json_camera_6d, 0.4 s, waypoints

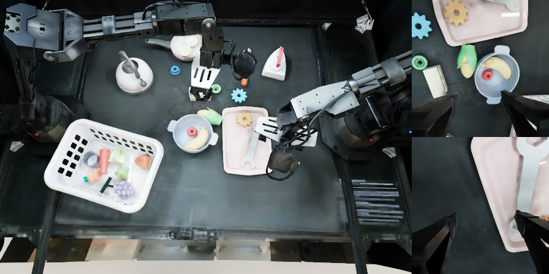R 205 16 756, 1 35 94, -95 -28 11, 62. L -6 -118 702, -2 55 84, -19 82 -54, 53. Camera 784, 0 -35 -94
{"right": {"position": [0.205, 0.016, 0.756], "rotation": [-0.299, 0.896, -0.328, -0.954, -0.276, 0.115], "gripper": 0.062}, "left": {"position": [-0.006, -0.118, 0.702], "rotation": [0.982, 0.168, -0.091, -0.190, 0.819, -0.542], "gripper": 0.053}}

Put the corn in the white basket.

{"right": {"position": [0.206, 0.016, 0.756], "rotation": [-0.302, 0.895, -0.328, -0.953, -0.279, 0.115], "gripper": 0.063}, "left": {"position": [0.038, -0.128, 0.745], "rotation": [0.997, 0.073, 0.001, -0.056, 0.777, -0.627], "gripper": 0.055}}
